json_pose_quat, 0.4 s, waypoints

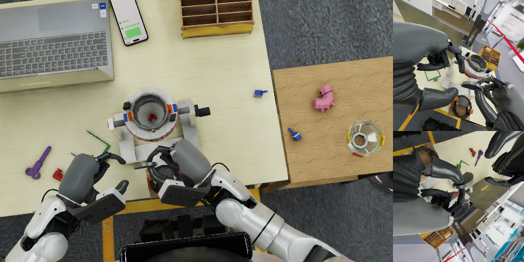R 281 45 230, 10 96 -26, 99 -8 11, 6, tips 64 101 102, 63 113 139, 46 91 76, 21 106 83, 1 113 79. L 270 102 249, 11 -79 -60, -98 0 -18, 33, tips 59 -105 104, 57 -139 125, 32 -104 59, 13 -114 66, -8 -116 61. Camera 140 -43 1233, 20 -2 -98, -12 -99 0
{"right": {"position": [0.281, 0.045, 0.230], "rotation": [0.380, -0.561, -0.562, -0.474], "gripper": 0.006, "thumb": [0.064, 0.101, 0.102], "index": [0.063, 0.113, 0.139], "middle": [0.046, 0.091, 0.076], "ring": [0.021, 0.106, 0.083], "little": [0.001, 0.113, 0.079]}, "left": {"position": [0.270, 0.102, 0.249], "rotation": [0.253, 0.605, -0.660, 0.365], "gripper": 0.033, "thumb": [0.059, -0.105, 0.104], "index": [0.057, -0.139, 0.125], "middle": [0.032, -0.104, 0.059], "ring": [0.013, -0.114, 0.066], "little": [-0.008, -0.116, 0.061]}}

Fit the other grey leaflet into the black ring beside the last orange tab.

{"right": {"position": [0.277, 0.055, 0.229], "rotation": [0.344, -0.528, -0.617, -0.472], "gripper": 0.000, "thumb": [0.064, 0.101, 0.103]}, "left": {"rotation": [0.252, 0.605, -0.660, 0.366], "gripper": 0.032, "thumb": [0.060, -0.105, 0.105]}}
